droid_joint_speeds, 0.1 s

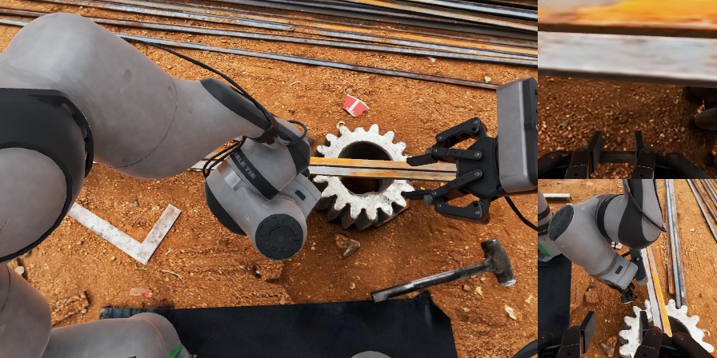R joints -10 -35 -11 -150 35 98 -120, 326 -184 349, 1 69 -72, 100 0 1, 50. L joints 19 23 -47 -151 108 150 -137, 353 17 16, 41 6 -91, 17 -99 1, 38. Camera 112 -5 860, 33 5 -94, 16 -99 0

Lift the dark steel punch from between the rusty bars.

[0.00, 0.00, 0.00, 0.00, 0.00, 0.00, 0.00, 0.44, 0.05, -0.05, -0.05, -0.07, -0.31, 0.17, 0.25, 0.57]
